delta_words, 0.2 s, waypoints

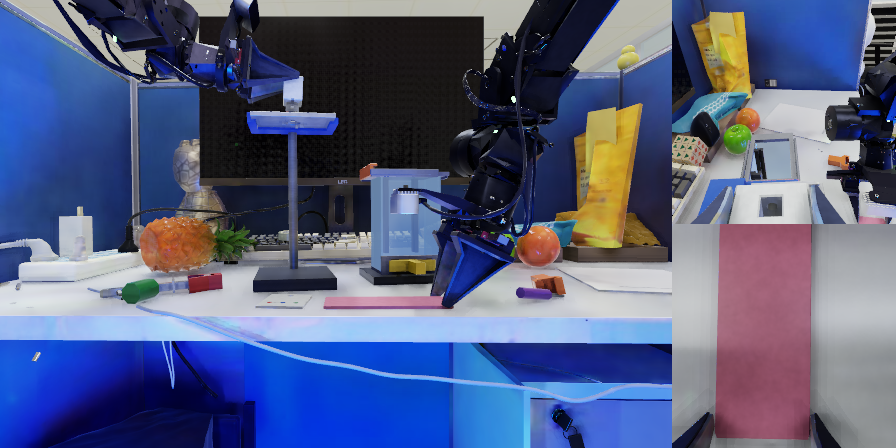R 120 86 434, -45 89 1, 2 0 100, 47. L -64 -200 569, 98 12 13, 13 1 -99, 38. Camera 99, 0 2 100, 100 1 0

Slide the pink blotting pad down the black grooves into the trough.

R right 2 up 20 near 1 tipright 1 close 11 L down 1 tipaway 0 close 11
